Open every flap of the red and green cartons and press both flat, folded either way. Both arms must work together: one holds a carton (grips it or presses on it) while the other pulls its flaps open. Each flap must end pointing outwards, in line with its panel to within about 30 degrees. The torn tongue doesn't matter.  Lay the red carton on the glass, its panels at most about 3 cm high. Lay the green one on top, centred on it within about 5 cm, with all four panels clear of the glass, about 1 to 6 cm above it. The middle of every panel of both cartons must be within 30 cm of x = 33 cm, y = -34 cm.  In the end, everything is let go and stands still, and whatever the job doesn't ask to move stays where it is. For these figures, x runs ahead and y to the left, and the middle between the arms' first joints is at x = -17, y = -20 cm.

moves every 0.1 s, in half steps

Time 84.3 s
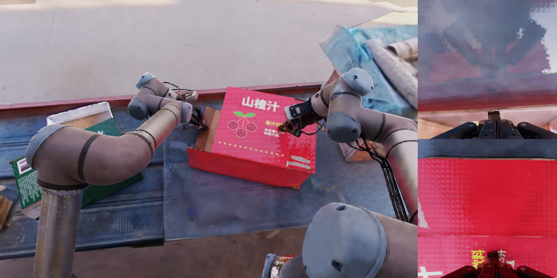C561 R561706376458590510478500402001 L496745399576555465542500591001

R498504500 L504500500497500494500
R498504498 L512482499493500489500
R498504498 L516468499493500485500
R498504498 L518462500491500485500
R498504498 L520460500491500483500
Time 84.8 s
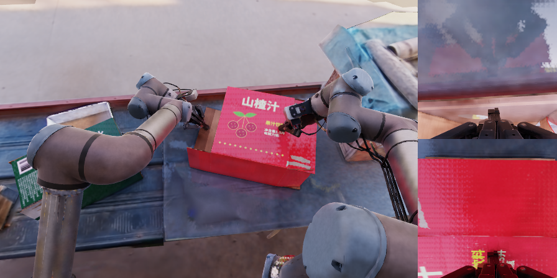C561 R561706376458590510478500402001 L497742399579550464542500591001

R498504498 L520458500491500483500
R498504498 L516468499493500485500
R498504498 L522478496495500488500
R498504498 L529488494495500488500
L537494491495500488500
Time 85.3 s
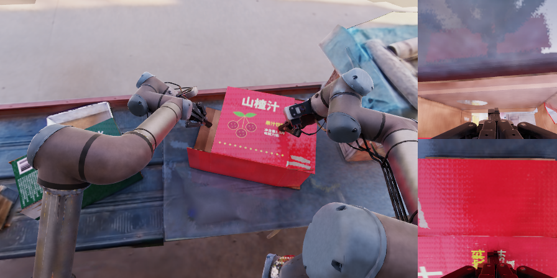C561 R561706376458590510478500402001 L500737399582543463542500591001

L545498488493500487500
L547502486493500487500
L550504484493500487500
L550504484493500487500
L547504486493500487500
